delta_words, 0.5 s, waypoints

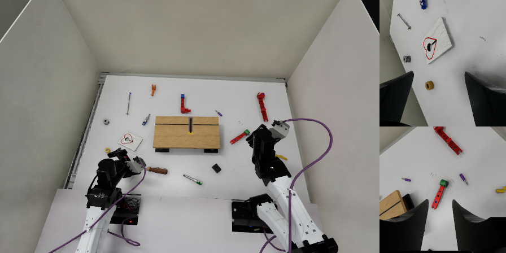R 293 789 379, 35 43 83, 82 29 -49, 40. L -305 921 331, 24 48 84, 41 74 -54, 85. Camera 984, 0 88 47, 100 0 0

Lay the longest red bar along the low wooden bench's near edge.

R right 20 down 2 away 82 tipnear 12 ccw 16 tipright 9 close 1
